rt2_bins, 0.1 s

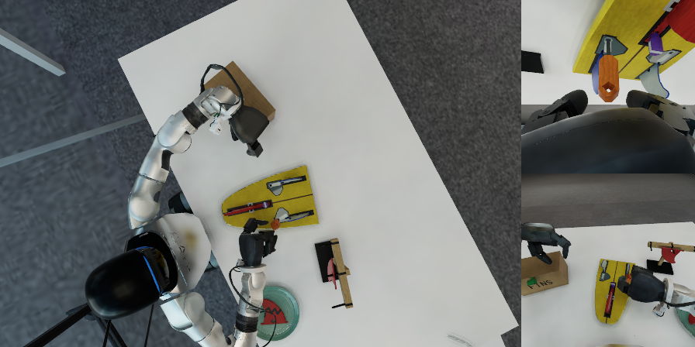R 273 -63 122, 71 9 -70, -12 99 1, 40, tips -25 57 122, -25 111 123, -53 48 55. L 300 192 207, -41 -24 -88, 31 -94 12, 38, tips 26 58 122, 30 113 119, 58 47 55. Camera 298 64 1049, 2 4 -100, 92 -40 0

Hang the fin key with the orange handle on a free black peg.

0 127 128 126 127 125 129 132 128 128 128 128 128 128 128 128 128 128 128 128 128 128 128 162 128 128 128 128 128 128 128 128 128
